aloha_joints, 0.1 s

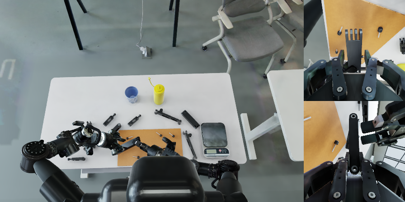R joints 30 -6 7 84 -57 -20 -8, 302 93 113, 49 75 -45, 11 45 88, 20. L joints -66 45 16 -88 -63 9 30, 293 156 110, 2 -59 -80, 95 26 -17, 45. Camera 34 -2 1272, 41 1 -91, 0 -100 -1
[-1.146, 0.789, 0.273, -1.539, -1.093, 0.162, 0.515, 0.52, 0.521, -0.100, 0.127, 1.467, -1.001, -0.350, -0.139, 0.23]

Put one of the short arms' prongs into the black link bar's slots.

[-1.204, 0.955, 0.286, -1.637, -1.051, 0.161, 0.558, 0.39, 0.518, -0.125, 0.239, 1.514, -0.760, -0.292, -0.302, 0.09]
